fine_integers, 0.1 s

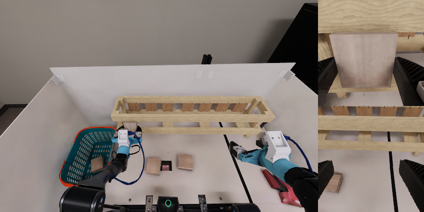R 203 -276 495, 79 4 -61, 4 -100 -1, 95. L 404 250 315, 97 -5 -22, -5 -100 -1, 77. Camera -49 71 1009, 67 1 -74, -1 -100 -2
20297,-27638,49471,-27880,-515,-13769,9480,40446,25000,31544,24275,-715,19452,7665

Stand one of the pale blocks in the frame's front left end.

20300,-27642,49475,-27880,-516,-13772,9480,41231,25203,31636,24257,-673,19555,3585
